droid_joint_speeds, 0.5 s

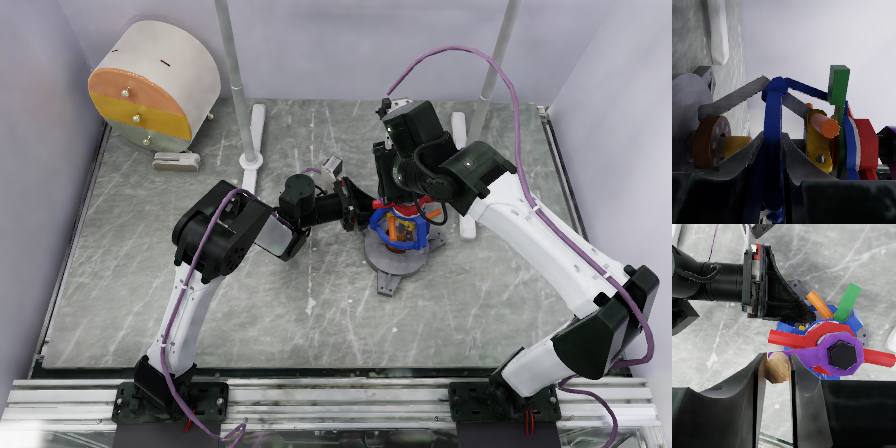R joints 39 88 91 -51 12 17, 312 -77 256, 63 26 -73, 34 -94 -5, 18. L joints -33 132 63 68 41 -91, 358 -94 105, 28 -96 -1, 5 0 100, 12. Camera -175 42 954, 51 -4 -86, -1 -100 4

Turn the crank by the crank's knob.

[-0.01, 0.07, 0.06, 0.03, 0.09, -0.01, 1.00, 0.00, -0.01, -0.01, 0.03, 0.01, 0.02, 1.00]
